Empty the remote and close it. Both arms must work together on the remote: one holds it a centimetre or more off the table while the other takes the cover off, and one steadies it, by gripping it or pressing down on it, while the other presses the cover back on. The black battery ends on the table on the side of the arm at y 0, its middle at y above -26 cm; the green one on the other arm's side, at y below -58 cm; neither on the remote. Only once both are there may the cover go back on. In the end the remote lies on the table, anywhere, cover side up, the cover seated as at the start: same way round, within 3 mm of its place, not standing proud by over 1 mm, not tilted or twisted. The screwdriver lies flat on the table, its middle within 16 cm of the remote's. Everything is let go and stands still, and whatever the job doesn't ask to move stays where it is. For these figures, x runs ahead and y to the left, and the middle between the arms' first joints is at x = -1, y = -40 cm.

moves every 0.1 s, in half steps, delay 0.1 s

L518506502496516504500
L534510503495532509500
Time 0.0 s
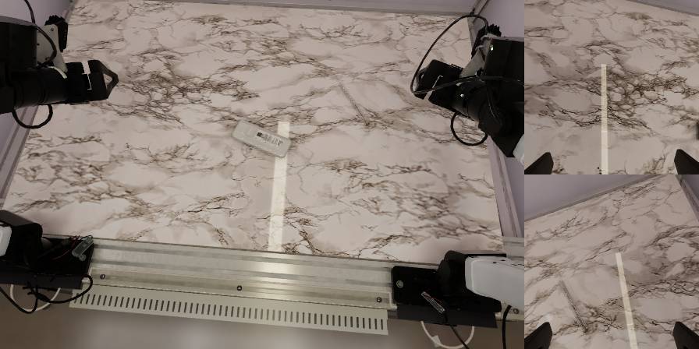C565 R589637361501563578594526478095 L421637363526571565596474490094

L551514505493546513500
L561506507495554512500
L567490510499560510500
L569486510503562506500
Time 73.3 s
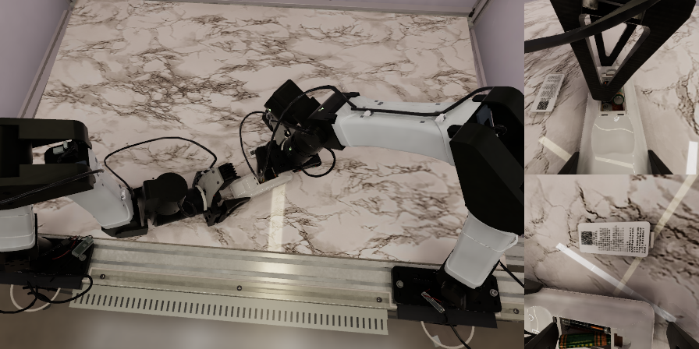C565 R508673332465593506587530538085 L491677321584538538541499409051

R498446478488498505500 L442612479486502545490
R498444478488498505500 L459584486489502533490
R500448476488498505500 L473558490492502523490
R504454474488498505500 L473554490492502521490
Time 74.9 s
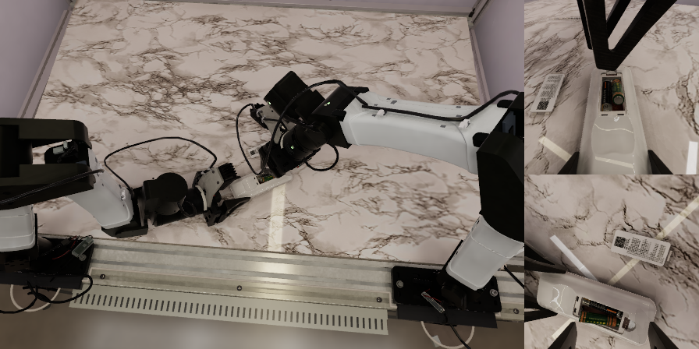C565 R507666332462592512572521566056 L491677321584538538541499409051

R502476478526450502500 L504500500
R500474480526448504500 L504500500
R498476480526448504500 L504500500
R498478480526448504500 L504500500
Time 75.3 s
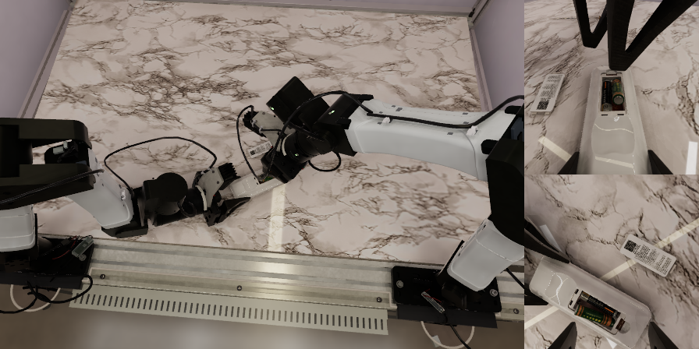C565 R507665331460590516557511581056 L491677321584538538541499409051

R498480478523448510469 L504500500
R498480478518448516469
R496480478510446523480
R494478478503446532500
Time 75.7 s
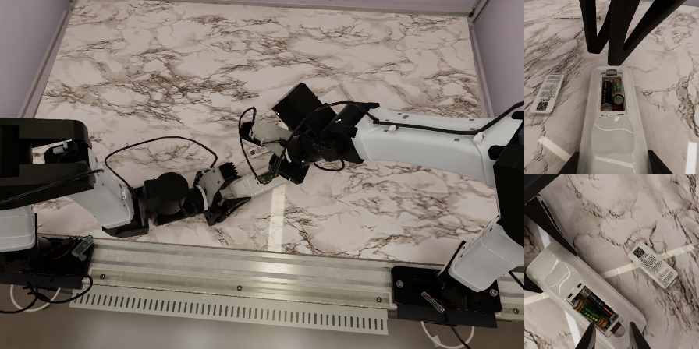C565 R507666331455588518534499594026 L492677321584538538542498409051

R494476480497444536500
R492478475495444539500
R489478469493440539500
R489484465493440539500
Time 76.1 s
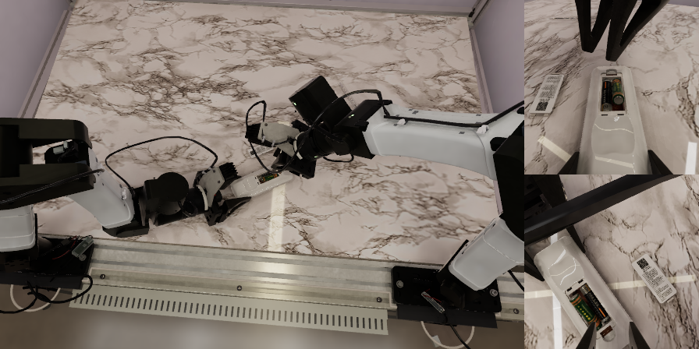C565 R507665333441580510514498599026 L492677321584538538542498409051

R492492461489440537500
R494496460489440537500
R494494458487440539500
R495486462488440541500
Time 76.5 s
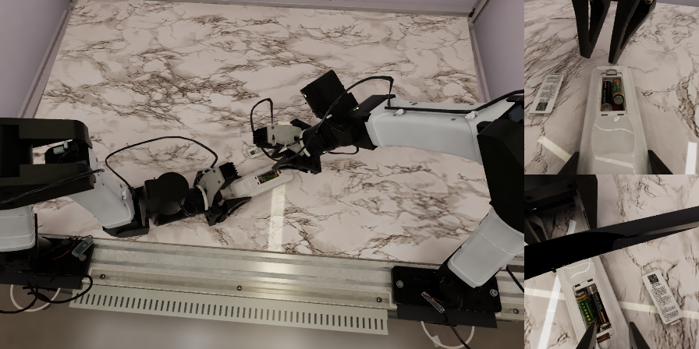C565 R508667332433574496493498600026 L492677321584538538542498409051

R493476466490440543500
R493466468490440543500
R495462464487454535500
R498464460484468526500
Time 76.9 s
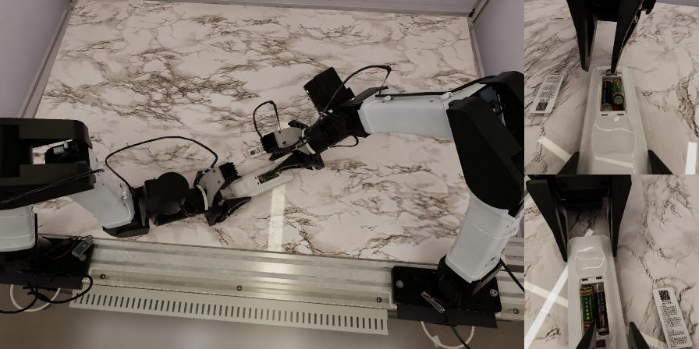C565 R507670333426564478466493594026 L492677321584538538542498409051

R500464458480482518500
R501464464479490514500
R499464470479494512500
R499466472479494512500
